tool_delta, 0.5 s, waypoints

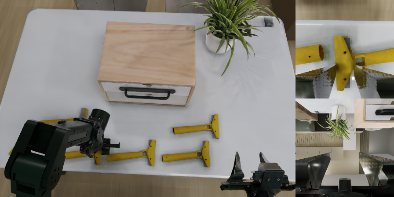R 263 644 108, 1 25 97, -100 -1 1, 59. L -197 932 180, -9 100 -5, -100 -8 4, 29. Camera 969, 0 92 39, 100 1 0

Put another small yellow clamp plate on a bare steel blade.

R500500500500500500501 L498501502500499500489
